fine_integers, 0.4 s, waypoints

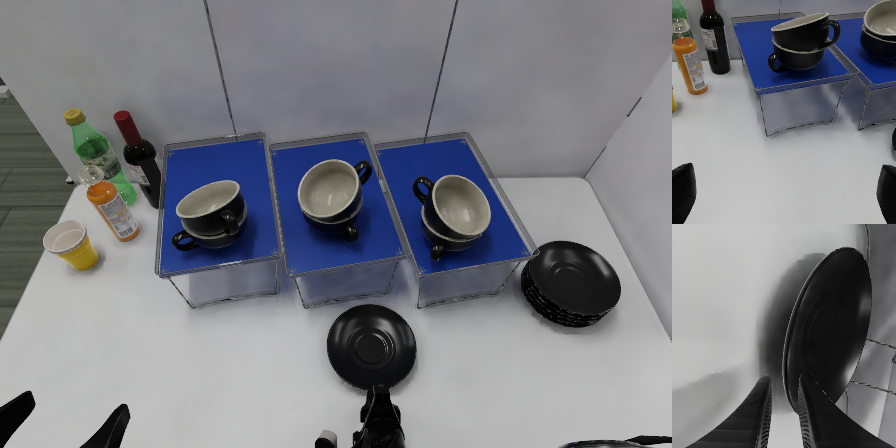R 185 -49 48, 77 2 -64, 64 1 77, 15. L 115 281 272, 89 -13 -44, -13 -99 4, 101. Camera 1 8 732, 61 0 -79, 0 -100 0
18471,-4859,4765,16816,17212,8177,1457,11488,28080,27154,25780,-1290,16066,10120

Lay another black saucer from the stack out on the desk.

24966,-18951,8847,19523,13505,6177,1393,11491,28074,27162,25775,-1289,16067,10120
